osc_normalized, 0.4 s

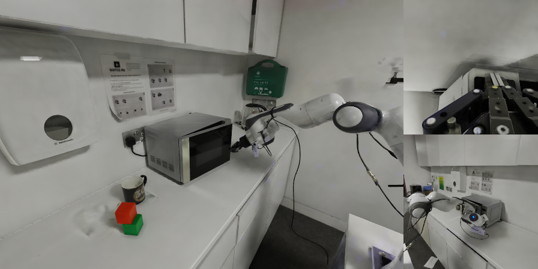R 819 -194 36, 71 29 -64, -38 93 1, 0. Camera 301 697 549, 60 -72 -36, -77 -64 0

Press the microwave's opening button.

[-0.268, -0.056, 0.095, 0.002, 0.017, -0.002, 1.00]
